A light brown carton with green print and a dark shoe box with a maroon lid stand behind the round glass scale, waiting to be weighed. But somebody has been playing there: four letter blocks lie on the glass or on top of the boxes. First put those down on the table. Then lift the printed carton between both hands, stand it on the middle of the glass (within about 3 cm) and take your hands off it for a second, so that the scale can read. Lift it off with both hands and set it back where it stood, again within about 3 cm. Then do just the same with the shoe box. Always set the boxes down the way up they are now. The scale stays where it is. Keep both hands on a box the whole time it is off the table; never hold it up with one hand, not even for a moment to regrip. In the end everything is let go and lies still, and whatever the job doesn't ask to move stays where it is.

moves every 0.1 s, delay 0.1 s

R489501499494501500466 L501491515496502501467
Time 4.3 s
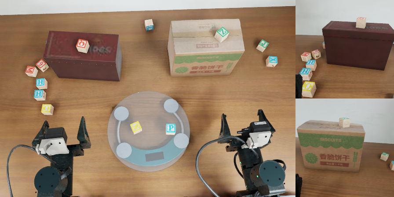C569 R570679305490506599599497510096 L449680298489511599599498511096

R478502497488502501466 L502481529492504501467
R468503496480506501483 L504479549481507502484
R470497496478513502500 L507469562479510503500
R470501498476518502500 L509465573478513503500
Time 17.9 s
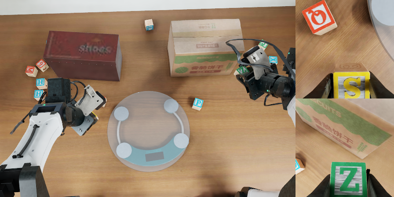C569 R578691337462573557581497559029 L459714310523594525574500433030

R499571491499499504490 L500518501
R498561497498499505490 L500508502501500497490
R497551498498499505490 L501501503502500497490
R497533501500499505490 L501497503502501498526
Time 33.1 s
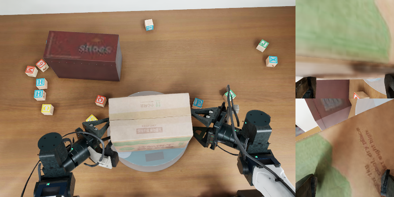C569 R536690303415527545504589455067 L479694296566533568504588453068

R471497463497478508500 L536486475501523490500
R469492460499475509500 L539481472503527490500
R469473462502473509500 L540459474506528490500
R468453463505472510500 L540437477510529490500
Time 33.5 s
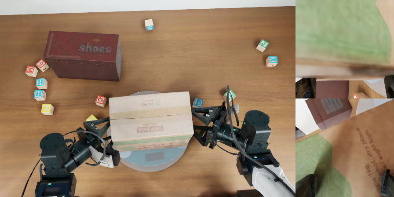C569 R536690304416528547503588453067 L479694296565534569506588452068

R477441470507471511500 L551424488512530490500
R484432478510470513500 L561414499515530490500
R494438492512471514500 L576418511517530490500
R497449498512471514500 L585429518516529490500
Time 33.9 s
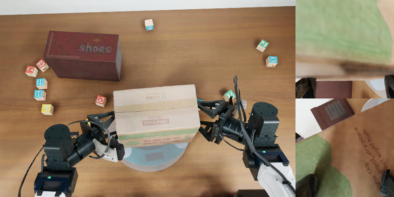C569 R543681311420531552502587451067 L486685302566534567505587451068

R495462502510471514500 L589443521513528491500
R491466503510470515500 L590448522512527491500
R486463508512470516500 L592445523513527490500
R482460512513471516500 L595442524514528489500
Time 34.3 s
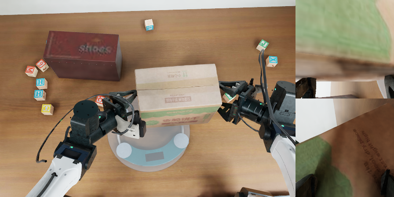C569 R557682326426535557501586449067 L501684318566536566504586449068

R478462517513473514500 L596441523514529489500
R475465521512474513500 L599441521514530488500
R469467524511473513500 L601443518513532488500
R464468527510473513500 L604445515512533488500
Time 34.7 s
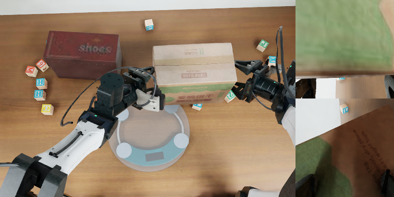C569 R569681344431536563500587450067 L513685338564537568504586449068

R457469529510472513500 L606445513512534488500
R452470530510471513500 L608445510512535488500
R445483526509470514500 L608453504514537487500
R439494522509470514500 L610460498516538486500
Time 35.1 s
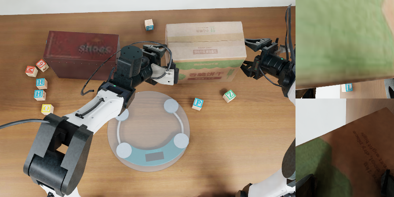C569 R577682361436538567501588452067 L521687356562539568504585448068

R431512502506469516500 L601476479515538487500
R424523484502467517500 L594486462513538488500
R419516472501466517500 L588482449511538489500
R417507468502466517500 L585478445510538489500
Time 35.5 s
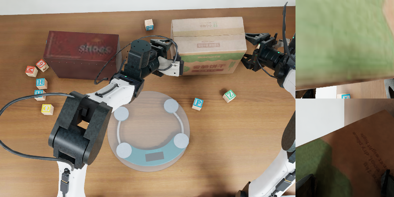C569 R582694371439538570501588453067 L525699366562538569505586449068

R416502467501466518500 L582478442508537491500
R416507465498467517500 L579489441504536493500
R422511467496470516500 L570498446502533495500
R428516469495473515500 L562506450500530497500
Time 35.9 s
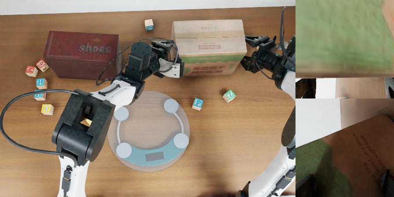C569 R583697372440538571500588453067 L526700366564536568505587450068

R443517475496478512500 L547507462500524499500
R458518481496483509500 L531507473501518500500
R473518486497488506500 L516507484501512501500
R489518492497493503500 L501507494501506503500
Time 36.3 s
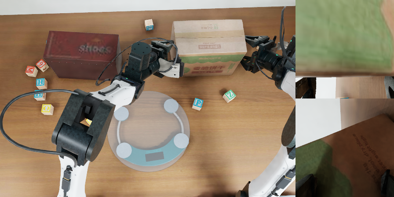C569 R583697372440538571501588453067 L526700366564535568505587451068

R499517494498495502500 L491501497503504503500
R508514497498497500500 L481493501504502502500
R509509479 L483492486504501502500
R506503462500498500500 L488485473505501501500
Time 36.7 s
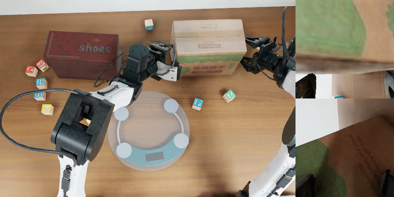C569 R584698371439539569502588452067 L523704364564538567502586449068

R503500442509493492500 L496479454498496491500
R498492432518487483500 L502477443491490482500
R488488435526482474500 L498480442482484474500
R480490439530479469500 L489483448476480469500
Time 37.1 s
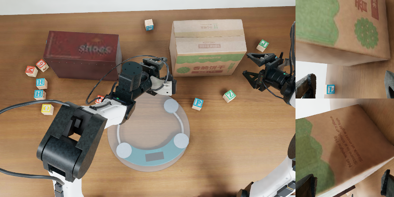C569 R587699351440540570515591461067 L521701344564536568515581443068

R464495452531478466500 L469485466473477466500
R454498462532478464500 L457485478472476464500
R441500474531479464500 L444488489471476464500
R431503481529479464500 L434490497471476464500
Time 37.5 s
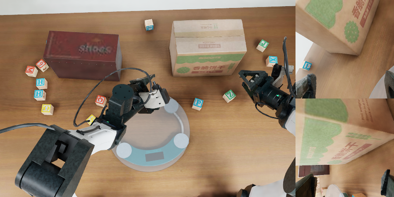C569 R578696339440538570548588494067 L511699333559537572547556432068

R429507486527482465500 L433491499471478463500
R432510487526485466500 L436492497472481463500
R434513488525487466500 L438491498474482462500
R437515489525488465500 L439489498476483462500
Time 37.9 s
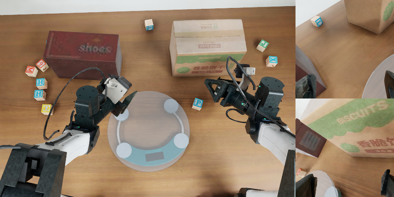C569 R552695335436536567571561535067 L486699333550541576579513441068

R441516491526488465500 L442489500476485462500
R446516493528489465500 L444488502477487462500
R449517497529489465500 L448485505478489461500
R449516499530489465500 L449483509480489461500
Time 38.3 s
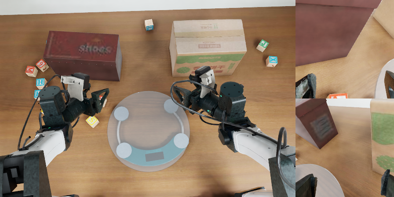C569 R527696332434535567574515565067 L460700332548546575586461469068

R449513500531488465500 L450489506479490461500
R447508501533487466500 L449491505479490462500
R447511499533487466500 L448490506481490463500
R447514497533486466500 L446489507483490464500
